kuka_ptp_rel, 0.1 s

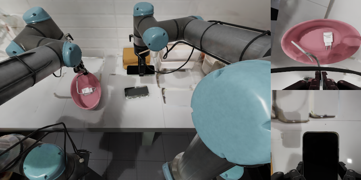R joints 107 -85 104 -108 -90 -73, 445 -32 204, -1 0 -100, -100 0 1, 72. L joints 73 -104 122 -117 -104 54, 416 253 222, 9 -27 -96, 95 30 0, 8. Camera -109 1 755, 61 0 -79, -1 -100 0

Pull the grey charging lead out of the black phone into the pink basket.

R: GRIP(31.0)
L: PTP_REL {A1 0.04, A2 0.04, A3 -0.04, A4 -0.07, A5 -0.09, A6 -0.02}
L: GRIP(0.5)
